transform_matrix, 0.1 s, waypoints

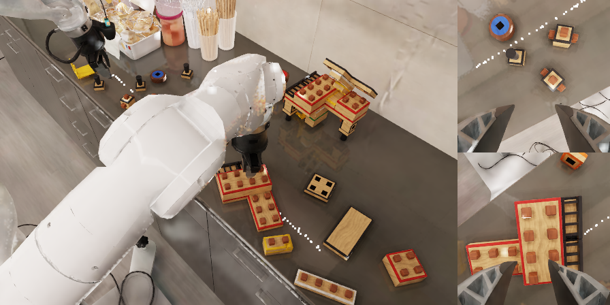R 511 -106 109, -1 0 -100, 58 82 -1, 31. L 450 409 130, 26 1 -97, -46 -88 -13, 43. Camera 133 -458 807, 42 46 -78, 74 -67 0
right matrix: -0.818 0.575 -0.008 0.511 0.575 0.818 0.000 -0.106 0.006 -0.005 -1.000 0.109; gripper: 0.031
left matrix: 0.851 -0.456 0.260 0.450 -0.474 -0.881 0.008 0.409 0.226 -0.130 -0.966 0.130; gripper: 0.043

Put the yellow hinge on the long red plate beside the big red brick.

right matrix: -0.712 0.702 -0.012 0.503 0.702 0.712 -0.006 -0.132 0.004 -0.013 -1.000 0.102; gripper: 0.074
left matrix: 0.849 -0.461 0.260 0.450 -0.480 -0.877 0.011 0.409 0.223 -0.135 -0.965 0.131; gripper: 0.045
